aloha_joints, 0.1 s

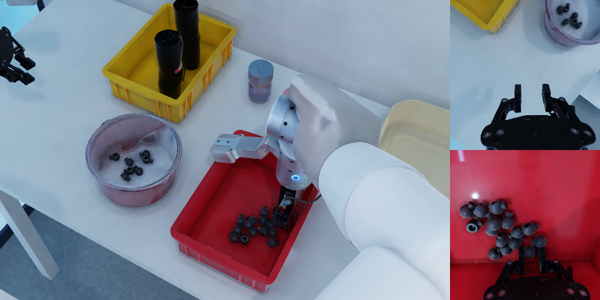R joints 100 17 -129 -71 46 34 51, 482 -124 20, 0 0 -100, 100 6 0, 18. L joints -45 76 34 -99 -24 52 -70, 424 356 183, 30 -36 -88, -77 -64 0, 27. Camera 33 -265 853, 50 30 -81, 51 -86 0
[-0.789, 1.331, 0.600, -1.732, -0.415, 0.910, -1.220, 0.39, 1.745, 0.299, -2.257, -1.236, 0.810, 0.597, 0.890, 0.26]

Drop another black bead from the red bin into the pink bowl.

[-0.789, 1.331, 0.600, -1.732, -0.415, 0.910, -1.220, 0.39, 1.747, 0.299, -2.257, -1.240, 0.807, 0.595, 0.890, 0.00]
